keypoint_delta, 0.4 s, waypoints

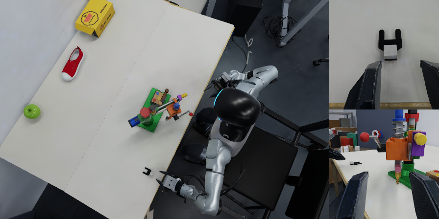R 215 1026 335, -79 -21 -58, -60 2 80, 35. L -22 1116 -58, -80 47 37, 44 3 90, 35. Camera 1159, 0 97 24, 100 0 0

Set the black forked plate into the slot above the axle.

R500500500502500497497500504 L504505492500506494506509501
